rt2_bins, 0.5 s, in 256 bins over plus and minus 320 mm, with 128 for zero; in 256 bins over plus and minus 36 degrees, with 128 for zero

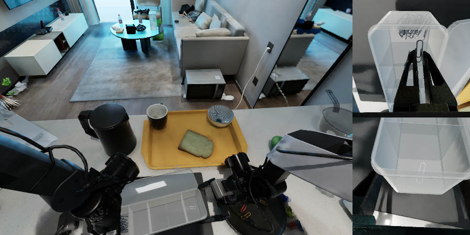R 298 -33 33, -20 91 -37, 98 22 1, 78. L 256 191 78, 3 -1 -100, 97 24 2, 7. Camera 170 37 573, 68 -1 -74, 0 -100 0

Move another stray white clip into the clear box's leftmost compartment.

0 128 128 128 128 128 128 98 128 127 120 127 128 127 208
